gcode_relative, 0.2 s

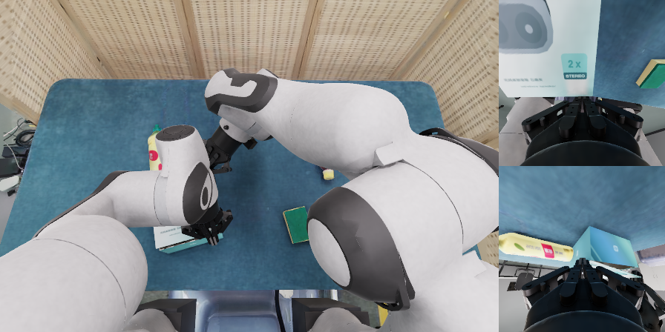R 425 119 102, -51 59 -63, -76 -65 0, 1. L 243 78 120, -46 -12 -88, 28 -96 -1, 1. Camera 158 -5 856, 36 -1 -93, -1 -100 1

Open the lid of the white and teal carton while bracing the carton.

T1 G91 G1 X0.3 Y0.1 Z0.0 A0.0 B0.1 C0.2 S0.0
T2 G91 G1 X0.3 Y-0.1 Z5.5 A0.3 B-0.6 C0.1 S0.0
